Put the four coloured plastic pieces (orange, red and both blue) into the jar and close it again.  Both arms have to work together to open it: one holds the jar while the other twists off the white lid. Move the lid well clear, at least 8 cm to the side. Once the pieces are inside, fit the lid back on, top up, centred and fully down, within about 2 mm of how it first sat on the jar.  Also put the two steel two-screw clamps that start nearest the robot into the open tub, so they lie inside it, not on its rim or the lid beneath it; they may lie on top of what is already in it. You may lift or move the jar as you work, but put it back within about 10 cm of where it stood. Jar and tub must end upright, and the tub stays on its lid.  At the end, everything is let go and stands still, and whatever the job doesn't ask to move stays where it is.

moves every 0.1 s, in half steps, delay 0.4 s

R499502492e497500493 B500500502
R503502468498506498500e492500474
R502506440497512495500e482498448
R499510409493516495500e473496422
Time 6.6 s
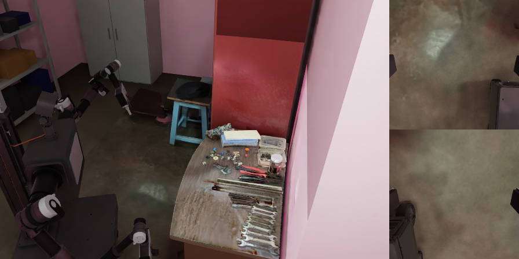C534 R441845475505600501514500401082e379833454 L391766699531595505519499402082e322743754 E500523

R494510381491518494500e462490400
R489504360489522492500e451480382
R484492343487524492500e443466369
R479478336485522491500e439448360
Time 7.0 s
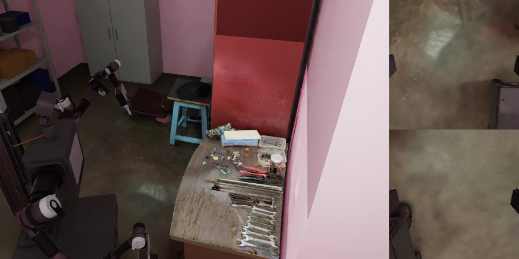C534 R440847467504600499510498400082e375833447 L391766699531595505519499402082e322743754 E500523

R479458328482522489500e432426352
R478438334480520486500e432406354
R480416342478516484500e431382356
R486398360478512484500e439362368
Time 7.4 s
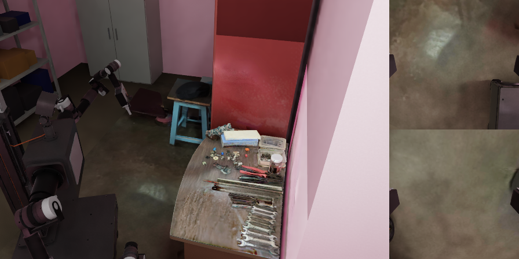C534 R437848438508599491494491401082e365827422 L391766699531595505519499402082e322743754 E500523

R494382383478506486500e453344382
R501372411478502486500e466328401
R512370443480498486500e481324424
R521372473482494489500e496318442
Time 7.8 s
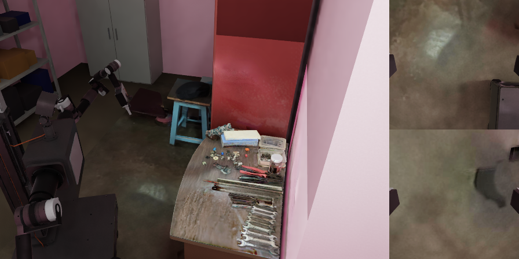C534 R432835405514596477480480404082e351806393 L391766699531595505519499402082e322743754 E500523

R526382502484492489500e512322464
R530390527485488491500e523326482
R530412550489484496500e537340498
R528426560490486498500e541356511
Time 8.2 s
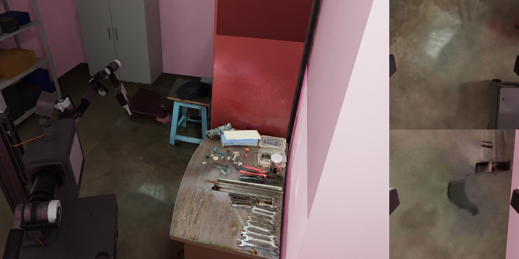C534 R432811389522591464476469408082e344771374 L391766699531595505519499402082e322743754 E500523

R526440563492486499500e545378522
R521458565494486499500e542402525
R516470560496488501500e538422525
R512480547498490502500e531444521
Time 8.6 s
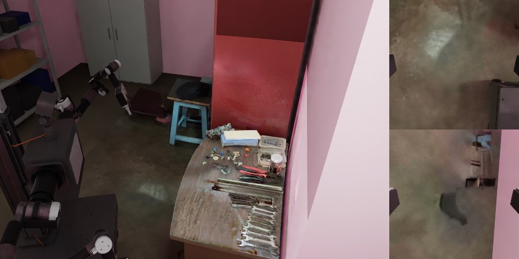C534 R438790396529586459482463409082e349737370 L391766699531595505519499402082e322743754 E500523

R507488530e518468513
R504492513e507488505
R503496507
R503496505
